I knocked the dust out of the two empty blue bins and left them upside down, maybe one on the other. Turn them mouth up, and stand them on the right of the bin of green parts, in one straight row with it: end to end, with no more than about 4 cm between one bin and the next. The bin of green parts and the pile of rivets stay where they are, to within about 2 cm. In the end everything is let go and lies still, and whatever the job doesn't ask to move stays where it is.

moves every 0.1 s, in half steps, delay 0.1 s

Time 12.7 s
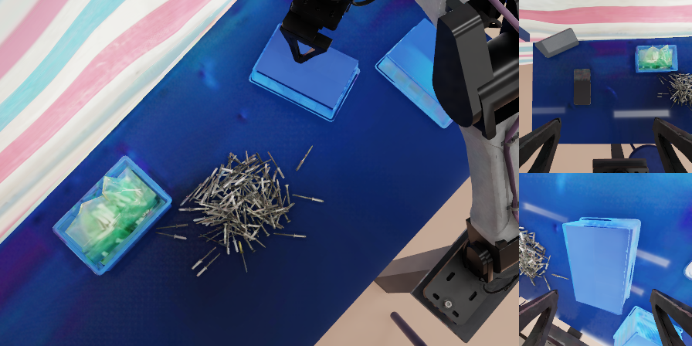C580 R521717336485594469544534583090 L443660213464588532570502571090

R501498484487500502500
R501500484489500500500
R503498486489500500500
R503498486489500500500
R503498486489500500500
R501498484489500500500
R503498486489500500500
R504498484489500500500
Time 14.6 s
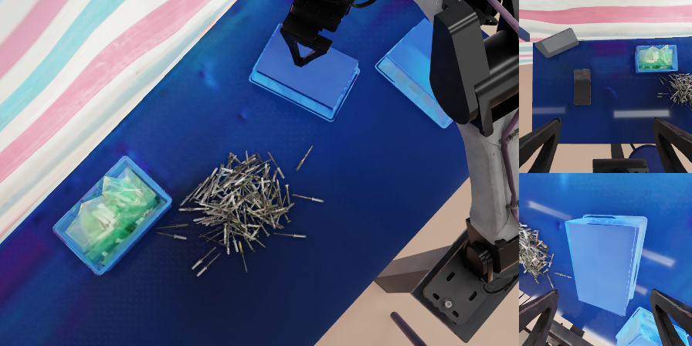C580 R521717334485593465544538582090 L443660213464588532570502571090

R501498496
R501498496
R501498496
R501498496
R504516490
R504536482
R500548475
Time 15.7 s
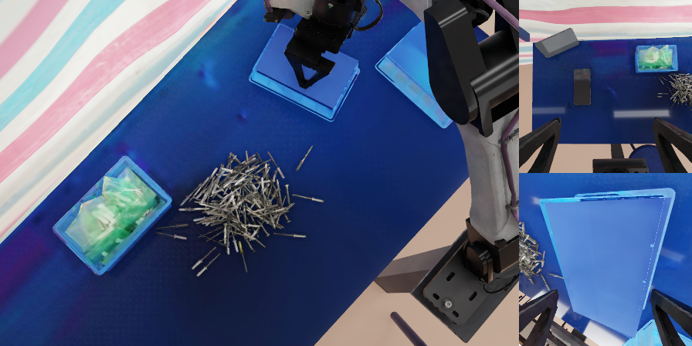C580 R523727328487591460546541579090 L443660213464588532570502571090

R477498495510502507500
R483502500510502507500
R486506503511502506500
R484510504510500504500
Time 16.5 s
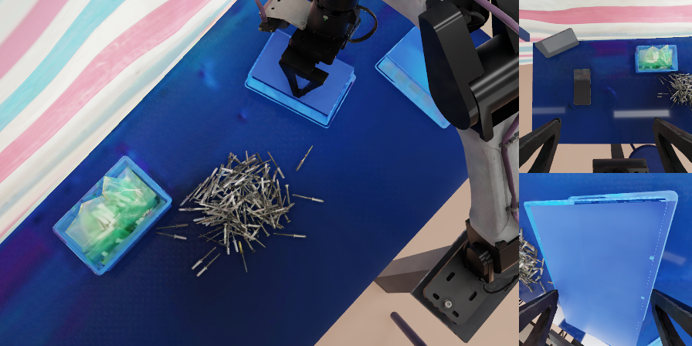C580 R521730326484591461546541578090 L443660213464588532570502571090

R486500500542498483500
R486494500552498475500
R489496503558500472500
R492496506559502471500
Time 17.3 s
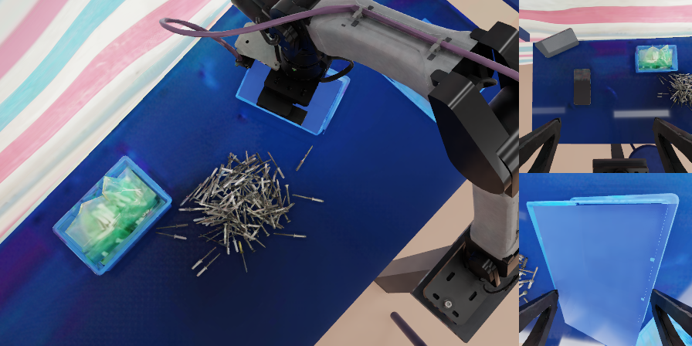C580 R516726320504600498546500589090 L443660213464588532570502571090

R497504509559508474500
R499504510556508474500
R502506507555508475500
R503504508553508477500
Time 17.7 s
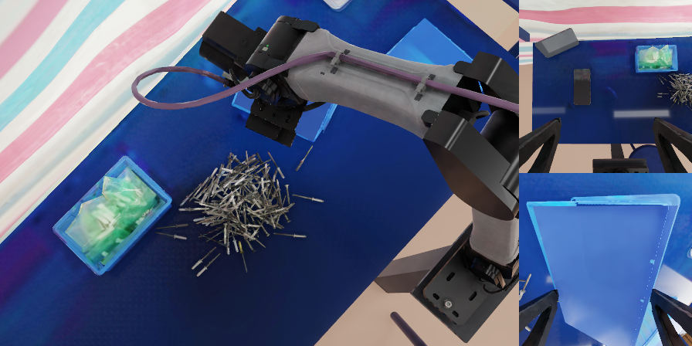C580 R514724317516596521543474587090 L443660213464588532570502571090

R503504508552508478500
R503504511551510480500
R504506513551508480500
R507506513549508481500
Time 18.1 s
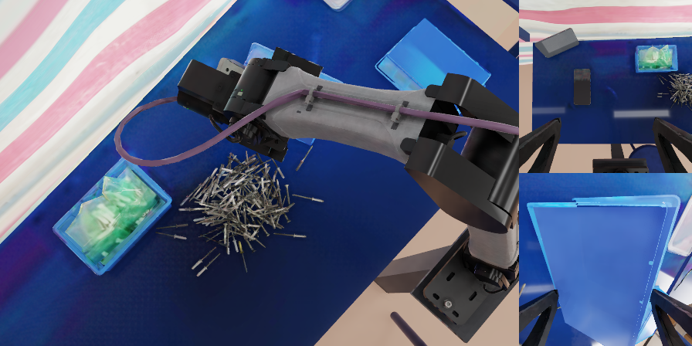C580 R513723315525588540539453579090 L443660213464588532570502571090

R509506514546508481500
R510506513542508483500
R510508513541506484500
R510498513531506488500
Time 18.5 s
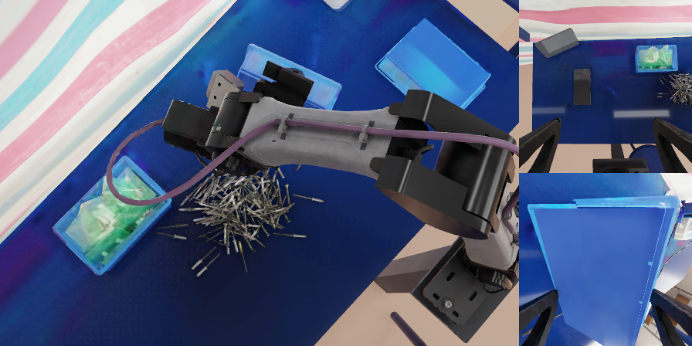C580 R512724315533576556534435568090 L443660213464588532570502571090

R509488508521504493500
R510480513510504498500
R512472520503504503500
R510470527499502507500
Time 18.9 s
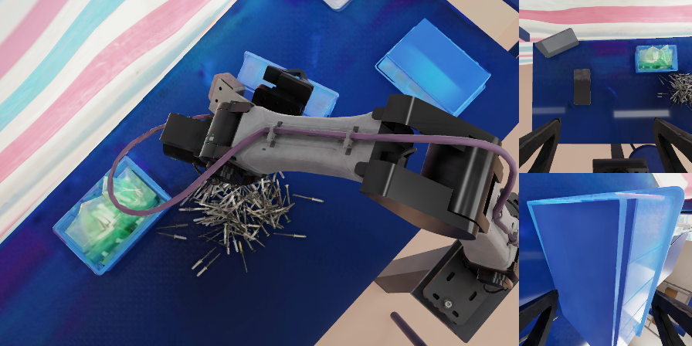C580 R513724315537571560532430564090 L443660213464588532570502571090

R510464532496502510500
R503458528495500514500
R497458523493498516500
R492456514493496516500
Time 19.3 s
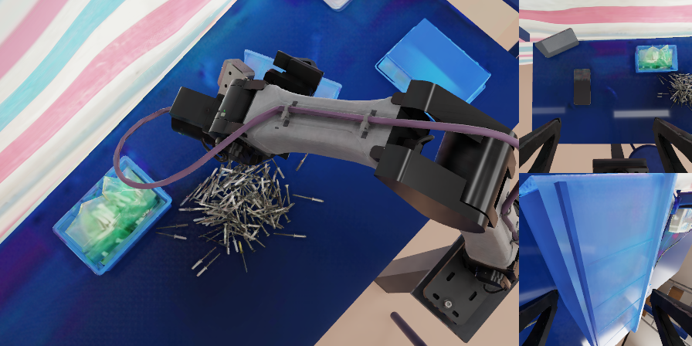C580 R517722318538576553535435568090 L443660213464588532570502571090

R487454510496496516500
R484440504495498517500
R483430500490498519500
R490414504483500520500
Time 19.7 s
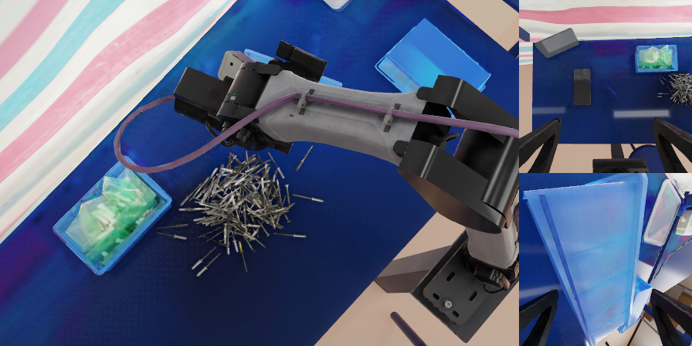C580 R516719318533581548537442573090 L443660213464588532570502571090

R499406510478500523500
R507406518473500522500
R514410520472498520500
R511438511480496514500
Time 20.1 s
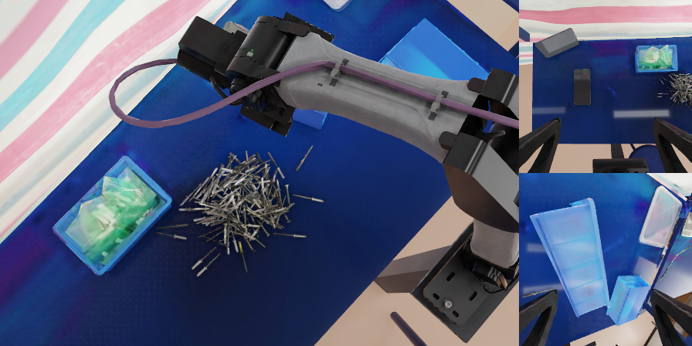C580 R515707321525590536545457578090 L443660213464588532570502571090

R508464500489496509500
R504484493497494503500
R499488499503496503500
R500500500500500500500
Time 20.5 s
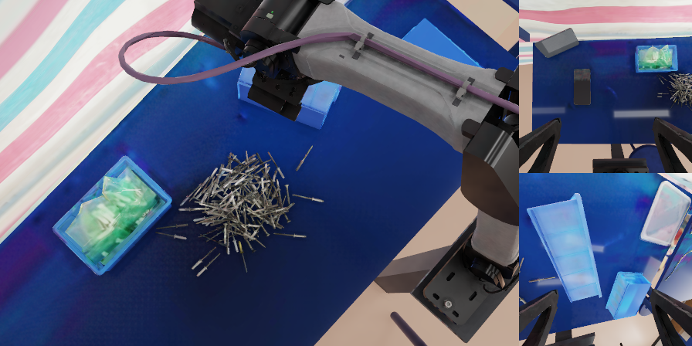C580 R517704322522594527546466582090 L443660213464588532570502571090

hold
hold
R497498503
R496498504
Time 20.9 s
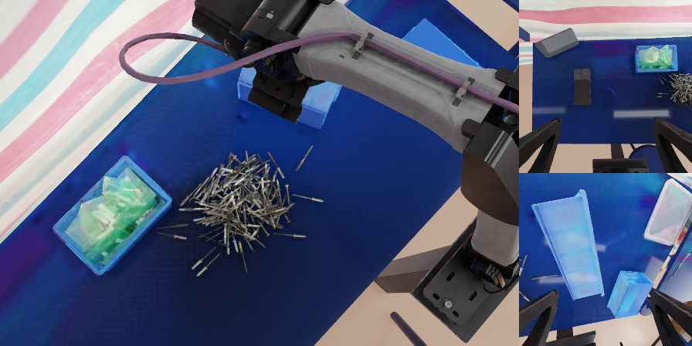C580 R517704321522594525545467583090 L443660213464588532570502571090

R497498506
R499498507
R499498507
R499498507
R499498507
R499498507
R497498506
R497498503
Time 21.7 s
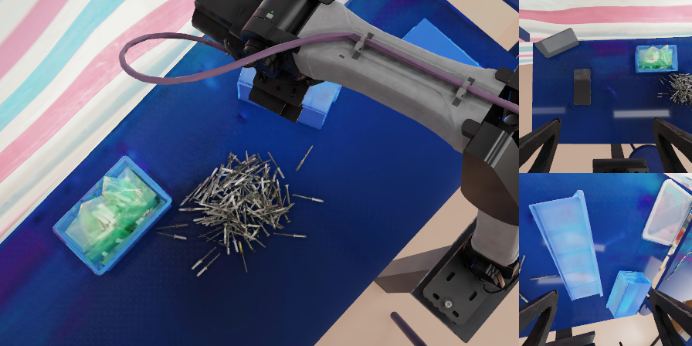C580 R517704322522594526545466583090 L443660213464588532570502571090

hold
hold
R514496505497510503460
R528494511494518506460
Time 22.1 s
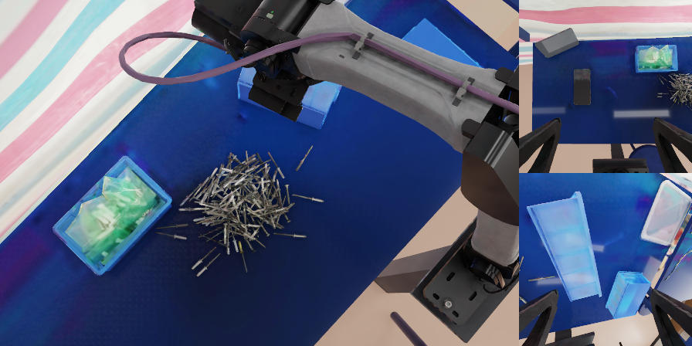C580 R517704322522594527546466582081 L443660213464588532570502571090

R537494511490532510467
R544492509487542513487
R540492502485548516493
R534490497483550517500
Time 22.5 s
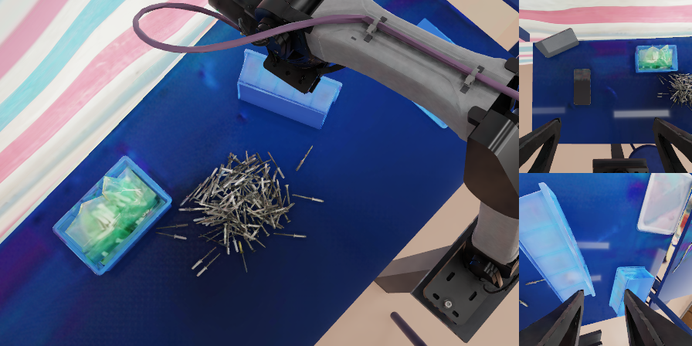C580 R523704325523595521558469575039 L443660213464588532570502571090

R528488494482550519500
R525490494482552519500
R524494493480552517500
R524498493479552519500
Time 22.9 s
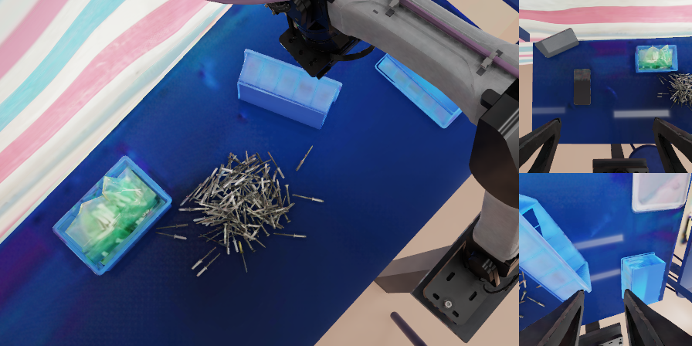C580 R528704326519598510578478559039 L443660213464588532570502571090

R521502493478552517500
R520506491479552516500
R515506490478552514500
R514508489478554514500
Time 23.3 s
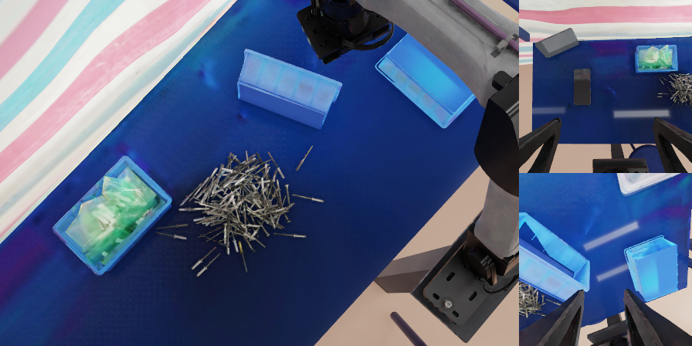C580 R532704328513599499592488538039 L443660213464588532570502571090

R511508489478554514500
R511510489478554514500
R508510489478554514500
R508512489475554514500
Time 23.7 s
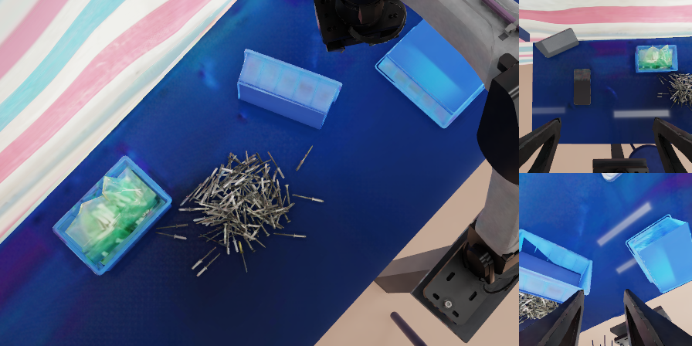C580 R535706328506599490599495513039 L443660213464588532570502571090

R507518484473554513500
R505520483473554513500
R504522482473552513500
R503526480472552512500
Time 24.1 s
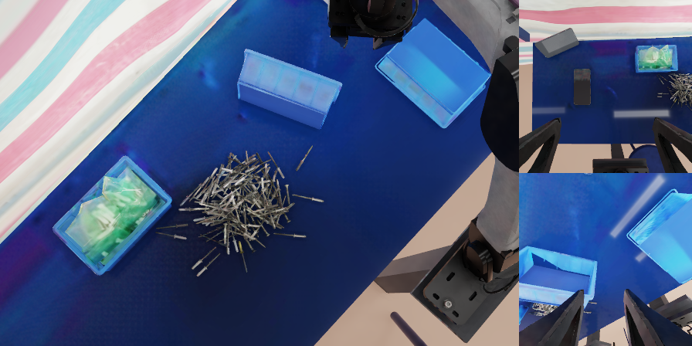C580 R536708329497598481599501487039 L443660213464588532570502571090

R500528483472550512500
R496528484475546512500
R494522486479538510500
R493518487483528509500
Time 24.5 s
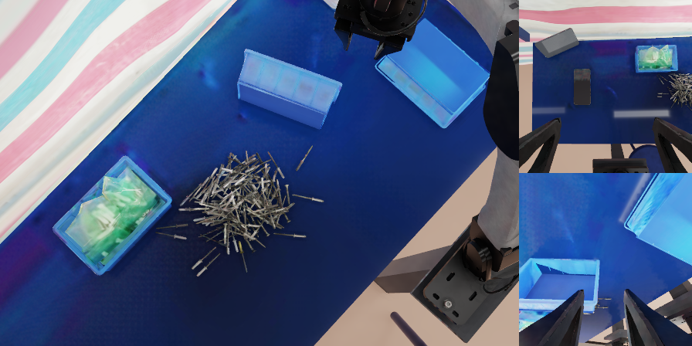C580 R538712328488596474593502464039 L443660213464588532570502571090

R493518487486520509500
R493522487487516507500
R496524487487516507500
R497518489489512506500
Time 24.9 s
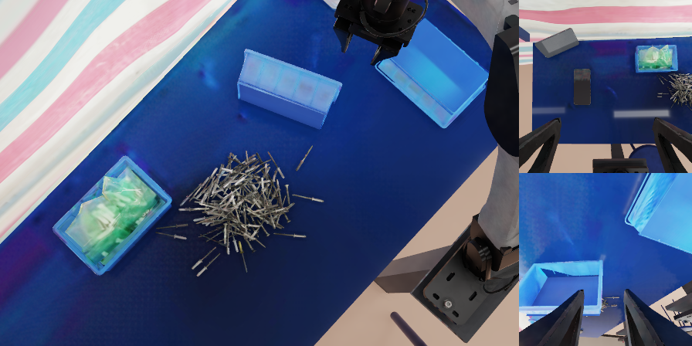C580 R537715327483594471589502455039 L443660213464588532570502571090

R498510490492508506500
R497504492493506504500
R498504490493504504500
R500502489493504504500
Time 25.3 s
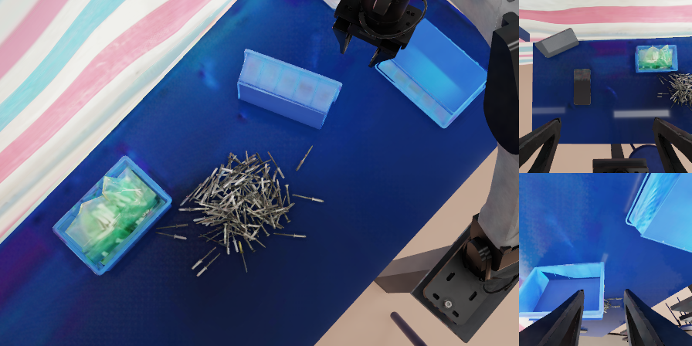C580 R537716327482594471588502452039 L443660213464588532570502571090

R500502489493502504500
R500502489493502504500
R500502489493502504500
R500502489492502503500
R500502489492502503500
R500502489493502504500
R500502489493502504500
R500502489493502504500
R500502489493502504500
R501502487492502503500
R500500489493502504500
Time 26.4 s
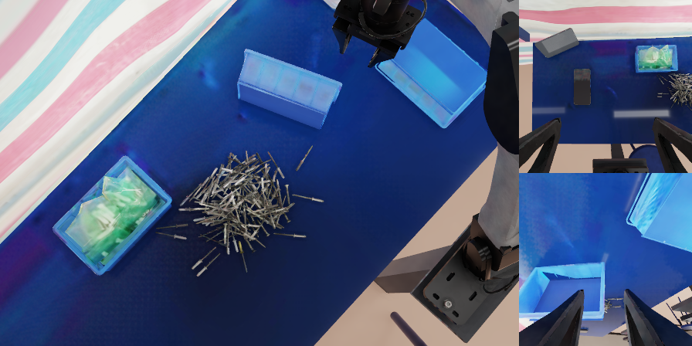C580 R536716327481594471588503452039 L443660213464588532570502571090

R501500490494502503500
R501500490
R501500493
R500500494
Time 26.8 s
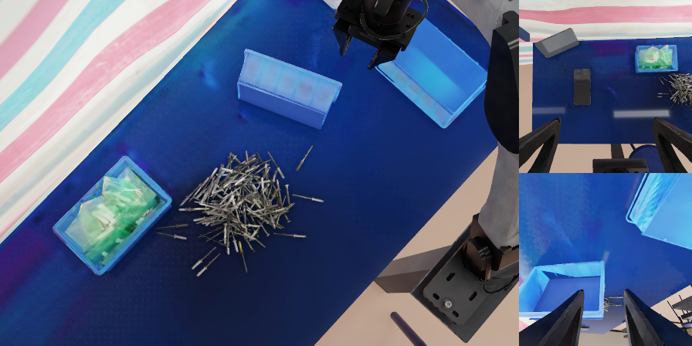C580 R536717327480593470587503451039 L443660213464588532570502571090

R500500494
R501498493
R501500493
R501500493
R500498494
R501498496
R501498496
R491516492492498503500
R481534487485494507500
R473548479475490512500
R467550476472486514500
R470530482479488516500
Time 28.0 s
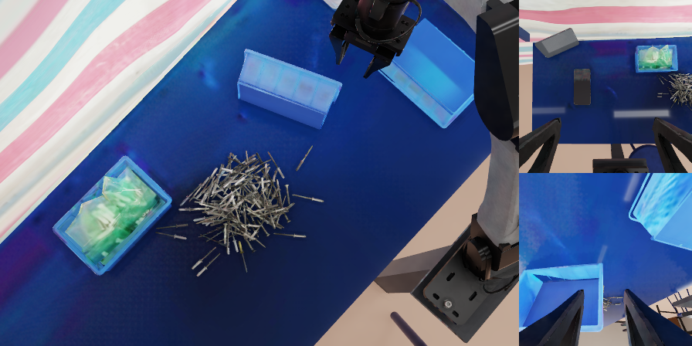C580 R535723324479590461588499452039 L443660213464588532570502571090

R470512482483488517500
R469500478485488516500
R470500476483488514500
R474500472480488512500
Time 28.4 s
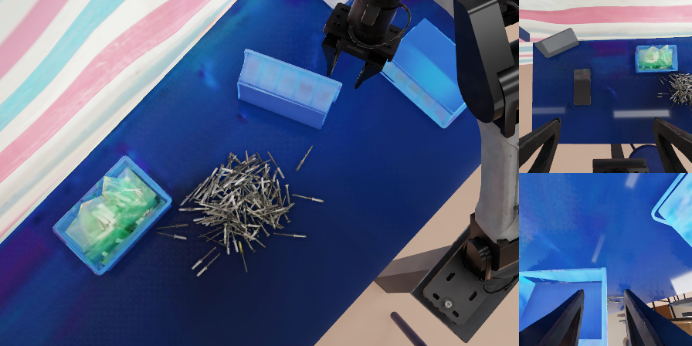C580 R532728323476585453589501455039 L443660213464588532570502571090

R481496471483492509500
R484492470487494507500
R484490470492494506500
R487492468490494504500
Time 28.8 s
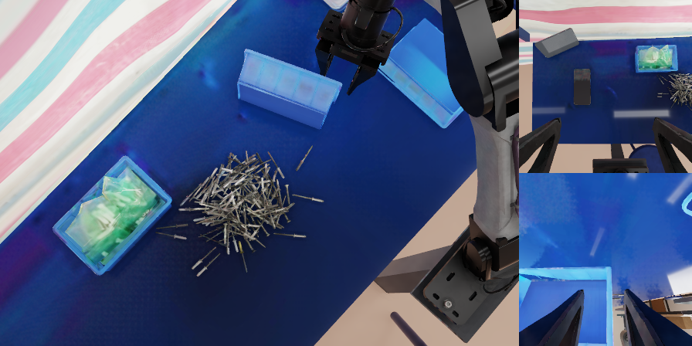C580 R530729321474582448591502458039 L443660213464588532570502571090

R488492466490494504500
R491492475493496504500
R494490480494498503500
R494490486496498504500
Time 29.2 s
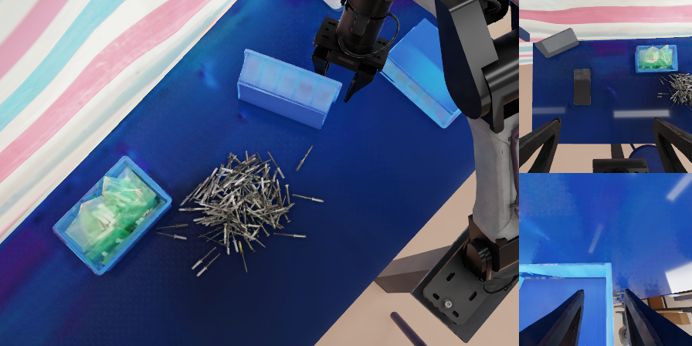C580 R529730318474580446591501459039 L443660213464588532570502571090

R493488487
R494488489
R494488489
R493488490
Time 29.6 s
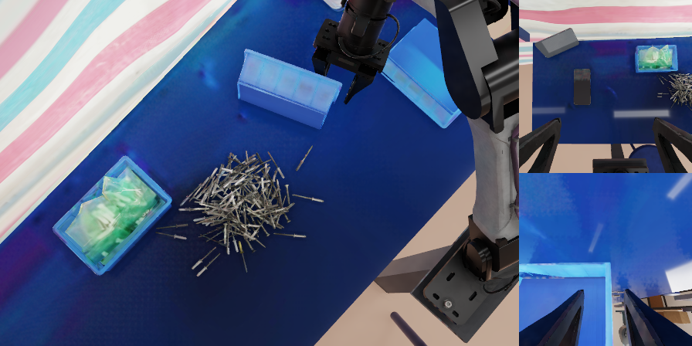C580 R529730317474580445591501458039 L443660213464588532570502571090

R493488490
R494488489
R494488489
R494488489
R493488490
R494488492
R494488492
R496488493
R496490493
R496490493
R496488493
R496490493
R496490493
R496490493
R496490493
R496490493
R497490492
R498490493
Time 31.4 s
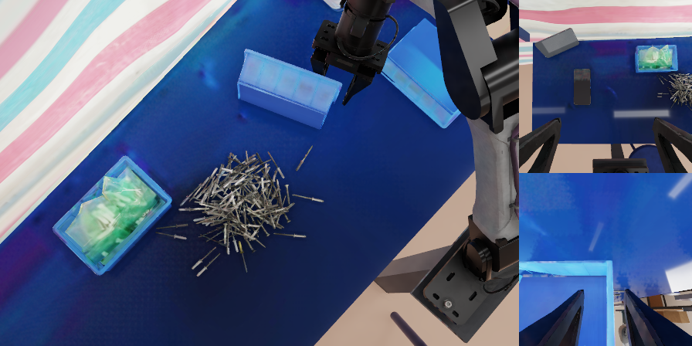C580 R528730317473579445591502459039 L443660213464588532570502571090

R501490496
R501490496499500499462
R503490497499500499462
R503490497499500499485
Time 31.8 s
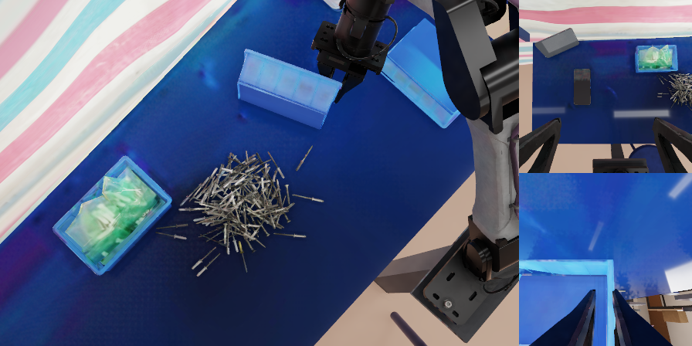C580 R528730317473579444591502459009 L443660213464588532570502571090

R501490499
R501490499
R501490499
R501490499
R501490499
R501492499
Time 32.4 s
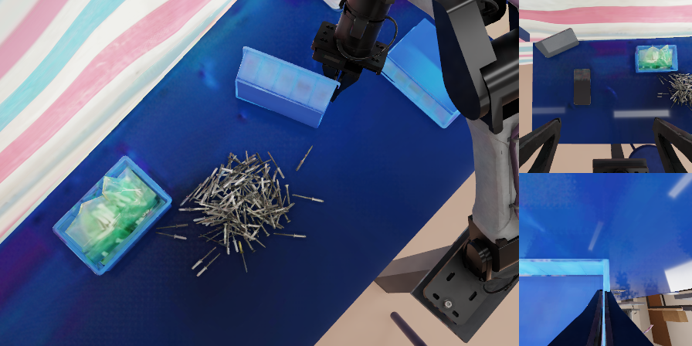C580 R528729316474579444591502459002 L443660213464588532570502571090

R500492500
R499464501507496498499
R497434503511492497499
R493418504523484494499
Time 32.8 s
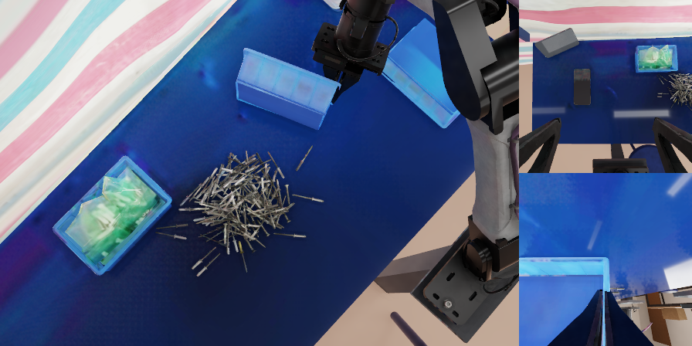C580 R528728315475578443592501460002 L443660213464588532570502571090

R492414506532476490499
R494432500538472487499
R497448500538470484499
R496462504541472484499
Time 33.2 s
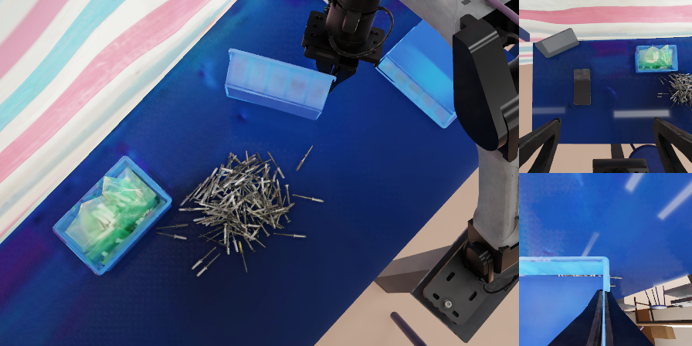C580 R525715315483587454596505473002 L443660213464588532570502571090

R492470511544472487499
R486474514548472491499
R480476520551472494499
R476486522552470498499
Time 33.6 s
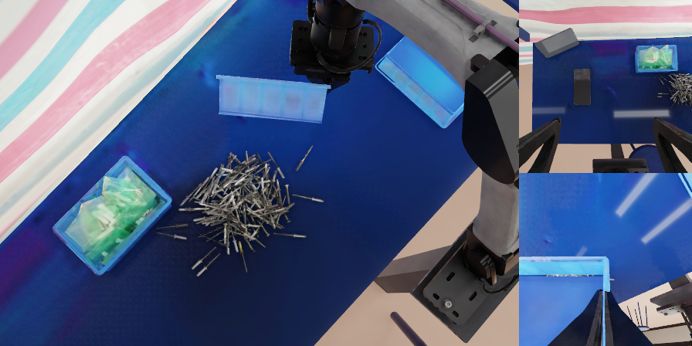C580 R523709313494595469599503490002 L443660213464588532570502571090

R472492523552470498499
R468498524554470502499
R461498529554470505499
R458498532555472509499
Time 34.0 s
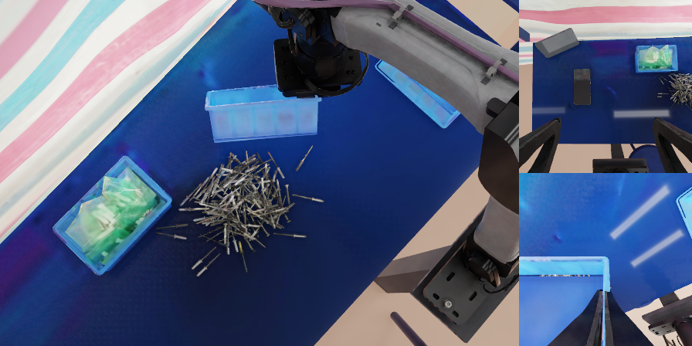C580 R519707310499599488600502508002 L443660213464588532570502571090

R452498535557472513499
R450498535557472516499
R444496537558470518499
R440496542558470521499
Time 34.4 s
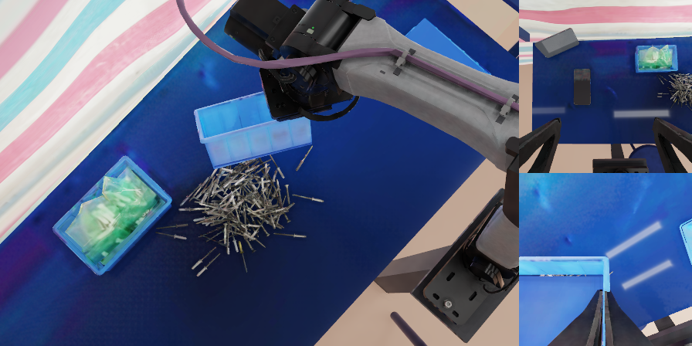C580 R515708309496600508597502526002 L443660213464588532570502571090

R437494542558472523499
R437494542557472528499
R433490543557472530499
R431488545556472535499
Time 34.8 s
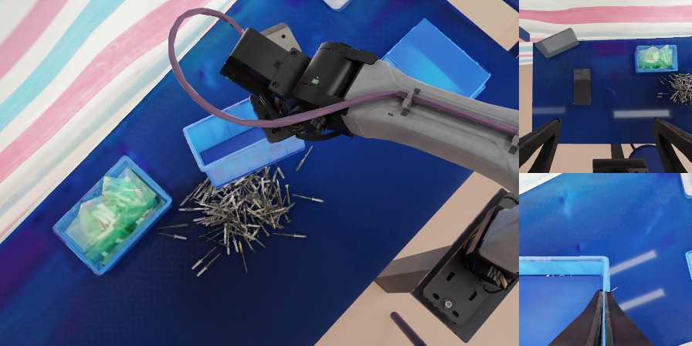C580 R510710308488596525591500542002 L443660213464588532570502571090

R427484546556472538499
R427482546556470540499
R423478545556470543499
R423474545554470547499
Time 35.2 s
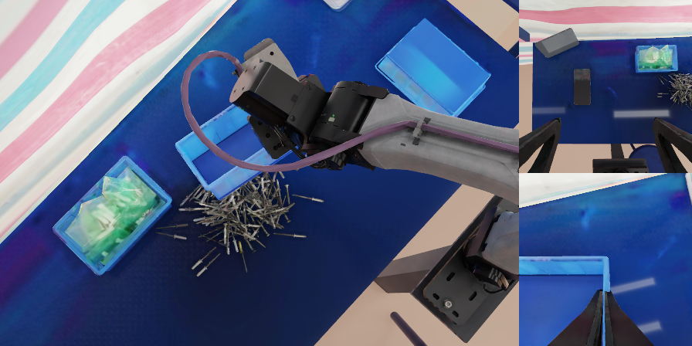C580 R506715309473589538582500557002 L443660213464588532570502571090

R420468545553470552499
R414472545547476549499
R413472543539482546499
R413474543533488541499
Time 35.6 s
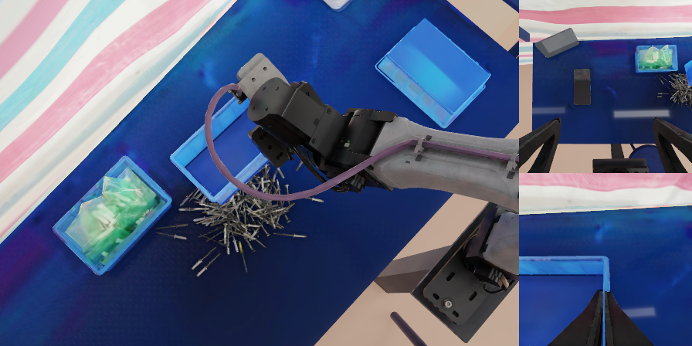C580 R501719310457578545572499569002 L443660213464588532570502571090

R428484536526492534499
R444488529520496528499
R454488525516498524499
R459488522514500522499
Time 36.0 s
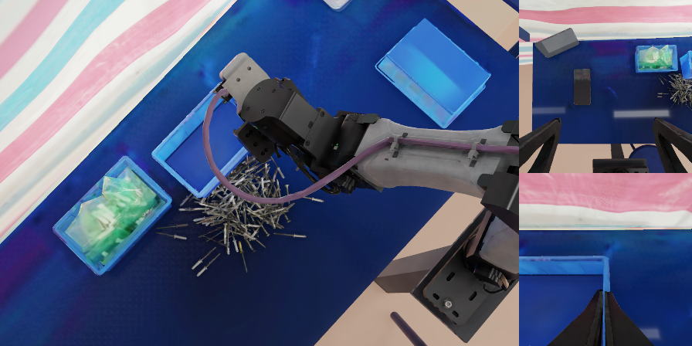C580 R494721313449571548568500573002 L443660213464588532570502571090

R463490520512500520499
R466492517510502518499
R468494516510502518499
R469492517510502518499
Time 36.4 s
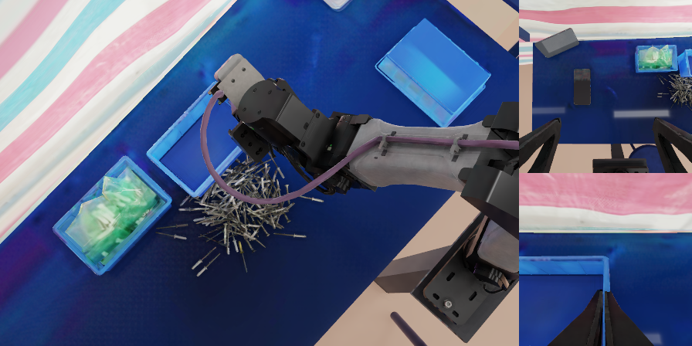C580 R492723314447570549568500574002 L443660213464588532570502571090

R472486517510502518499
R475482517510504518499
R478480517509504517499
R478482517509504517499
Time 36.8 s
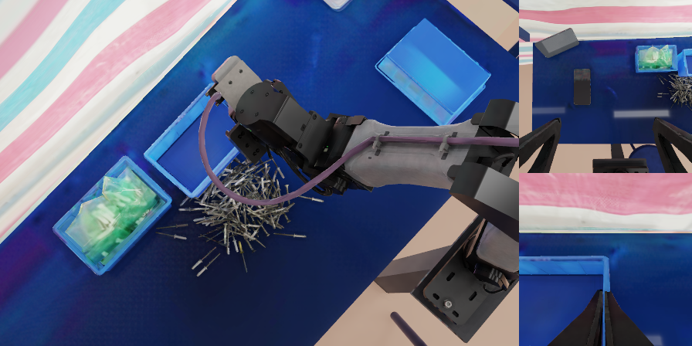C580 R491724314446569549567500574002 L443660213464588532570502571090

R479482516510504515499
R479482516509502514499
R479482516509502514499
R480482517509504514499
R480482517509504514499
R480482517507504515499
R480482517507504515499
R480482517509504514499
R480482517509504514499
R480482517509504514499
R480482517509504514499
R480482517509504514499
R480482517509504514499
R480482517509504514499
R482478516509504514499
